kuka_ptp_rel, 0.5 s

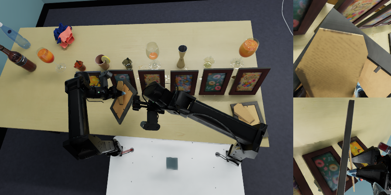R joints 64 102 103 -49 -11 -115, 190 137 245, 11 68 -73, -7 73 68, 86. L joints 20 84 76 -82 45 23, 269 263 187, 22 -66 -72, -14 -75 65, 52. Camera -14 11 943, 33 14 -93, 5 -99 -13

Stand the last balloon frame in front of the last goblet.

R: PTP_REL {A1 0.43, A2 5.43, A3 1.82, A4 3.88, A5 0.50, A6 -2.11}
R: GRIP(86.4)
L: PTP_REL {A1 -2.69, A2 -1.61, A3 -1.28, A4 2.98, A5 1.58, A6 -6.06}
L: GRIP(11.0)
